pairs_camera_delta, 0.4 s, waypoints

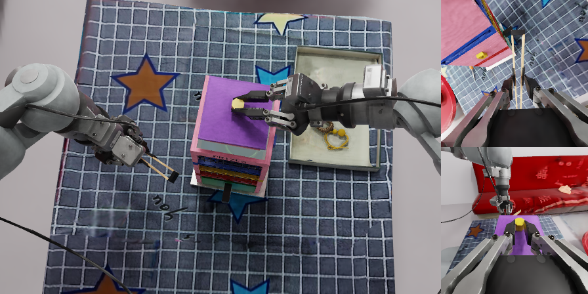R 30 -69 844, -90 -4 43, 17 -95 27, 20. L -155 15 1009, 32 28 91, -53 84 -7, 23. Camera 1155, 0 -27 -96

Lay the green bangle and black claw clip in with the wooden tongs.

R: position x=+1 y=+0 z=+1 rotation rx=+0.0 ry=+0.3 rz=+0.0 grip=-20 | L: position x=+6 y=+42 z=+103 rotation rx=+2.7 ry=-12.0 rz=+14.7 grip=-23
